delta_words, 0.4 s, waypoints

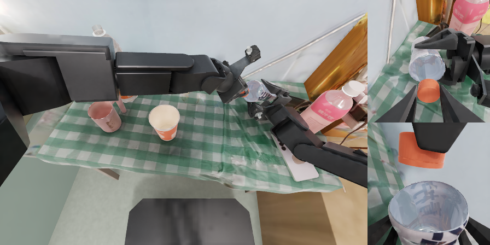R 241 421 366, -36 5 93, 42 -88 21, 70. L 173 374 331, 76 61 25, 31 1 -95, 32. Base. Camera 521, 0 87 50, 100 0 0

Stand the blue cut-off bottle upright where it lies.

R right 0 close 5 L right 20 down 13 away 3 tipright 1 close 6 B500500500
